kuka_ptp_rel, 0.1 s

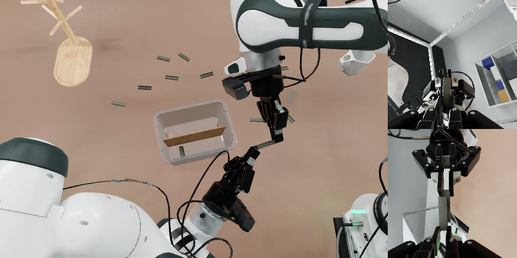R joints 7 10 42 -113 19 76 -57, 167 -178 304, -74 -25 -63, 60 17 -78, 13. L joints -100 35 0 -126 125 75 -39, 130 -119 283, 71 -57 42, 62 22 -76, 13. Camera -93 20 1037, 36 1 -93, -1 -100 -1

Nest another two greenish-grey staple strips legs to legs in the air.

R: PTP_REL {A1 -0.05, A2 -0.01, A3 -0.01, A4 0.01, A5 0.00, A6 -0.05, A7 -0.06}
R: GRIP(0.4)
L: PTP_REL {A1 0.07, A2 -0.13, A3 0.07, A4 0.01, A5 0.02, A6 0.04, A7 0.03}
L: GRIP(0.2)
